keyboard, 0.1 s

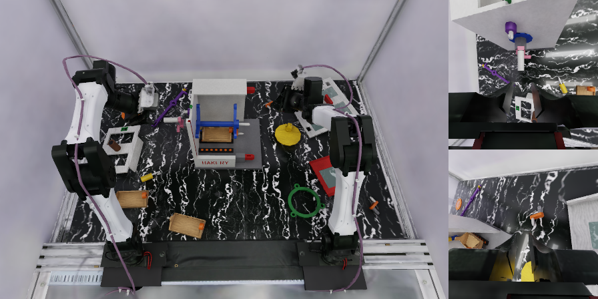R 192 881 739, -51 48 72, 84 46 29, 24. L -250 743 580, 70 68 19, -1 28 -96, 40. Camera 959, -1 86 52, 100 1 0

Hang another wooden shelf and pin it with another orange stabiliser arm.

L> x1
